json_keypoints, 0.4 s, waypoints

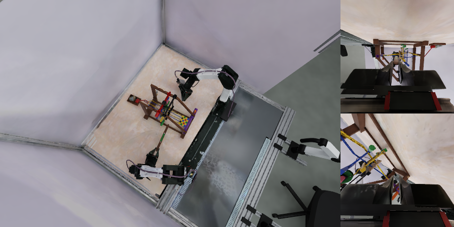R 290 -158 92, 10 72 -69, -47 -57 -67, 15. L 244 286 110, 10 -70 -71, 99 15 0, 16. Camera 128 300 1298, 15 -24 -96, -84 -54 1
{"right": {"points": [278.0, -243.9, 174.4, 298.5, -147.8, 103.5, 281.9, -167.8, 80.1]}, "left": {"points": [231.2, 370.0, 194.6, 261.3, 288.5, 109.9, 225.9, 283.1, 110.1]}}

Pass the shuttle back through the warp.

{"right": {"points": [285.8, -220.3, 212.5, 312.1, -141.2, 124.4, 285.6, -158.3, 108.2]}, "left": {"points": [256.6, 355.4, 193.5, 275.1, 272.3, 108.4, 255.2, 270.3, 108.4]}}
